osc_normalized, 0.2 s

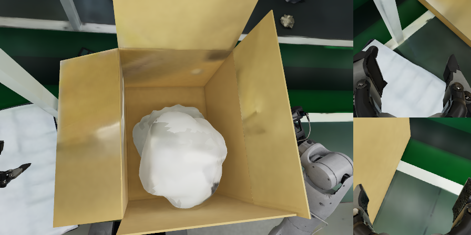R 453 -442 313, 73 32 -61, 39 -92 -1, 121. L 358 359 315, 63 -54 -56, -65 -76 1, 82. Camera 301 18 1033, 22 -17 -96, -5 -98 17

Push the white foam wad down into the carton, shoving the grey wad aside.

[0.000, 0.000, 0.000, 0.000, 0.000, 0.000, -1.00, 0.009, -0.191, 0.211, -0.003, -0.010, -0.172, 0.00]
